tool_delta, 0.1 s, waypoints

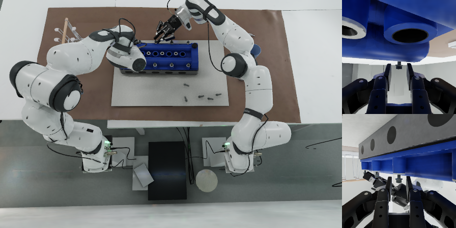R -83 1035 771, -75 36 -56, 60 1 -80, 27. L -278 1030 757, -39 51 77, -89 0 -45, 27. Camera 1149, 0 96 29, 100 0 0

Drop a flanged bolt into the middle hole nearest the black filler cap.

R461522489494515487501 L490500494495517492501
